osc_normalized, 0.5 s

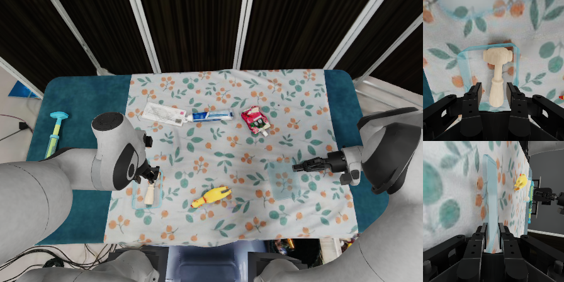R 383 -323 39, -11 91 -40, -4 40 91, 16. L 298 232 84, -20 -3 -98, 2 -100 3, 36. Camera 141 -4 869, 37 1 -93, 5 -100 1

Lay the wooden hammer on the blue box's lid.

[0.033, -0.274, 0.074, -0.095, -0.013, 0.004, 0.63, -0.020, -0.007, -0.154, 0.000, 0.000, 0.000, 0.15]
